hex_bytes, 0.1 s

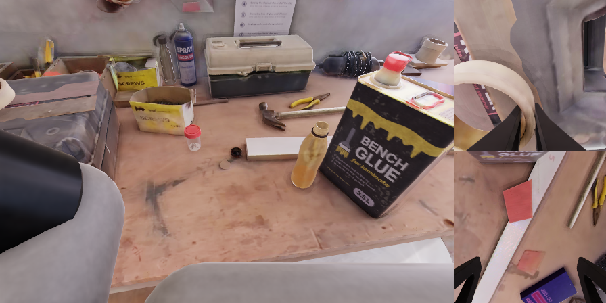R 449 118 407, -20 98 9, -48 -18 86, 89. L -456 224 327, -2 100 6, 3 6 -100, 12. Base. Camera 439, 0 71 70, 100 0 0

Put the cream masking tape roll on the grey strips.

80080080080080080003080C7F481E7DA80480FFFF800800800
